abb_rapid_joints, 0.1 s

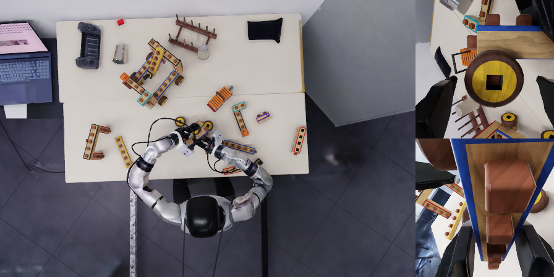R joints -37 -40 36 -18 95 20 -10, 308 19 132, 55 81 -21, 51 -53 -68, 31. L joints -81 60 -50 5 -4 -19 -61, 338 30 210, 30 -66 -69, -37 58 -72, 71. Camera 240 -24 1505, 5 -1 -100, -9 -100 0
T_ROB_R: MoveAbsJ [-36.9,-40.3,36.2,-17.6,94.9,20.3,-9.6], vmax, fine, tool0;
T_ROB_R: g_MoveTo 31.2;
T_ROB_L: MoveAbsJ [-81.0,59.6,-50.2,4.7,-4.1,-19.4,-61.0], vmax, fine, tool0;
T_ROB_L: g_MoveTo 70.6;

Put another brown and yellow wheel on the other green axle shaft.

T_ROB_R: MoveAbsJ [-37.1,-40.3,36.3,-18.3,95.1,20.6,-10.1], vmax, fine, tool0;
T_ROB_R: g_MoveTo 0.0;
T_ROB_L: MoveAbsJ [-80.9,59.6,-50.2,4.7,-4.0,-19.4,-60.9], vmax, fine, tool0;
T_ROB_L: g_MoveTo 71.6;
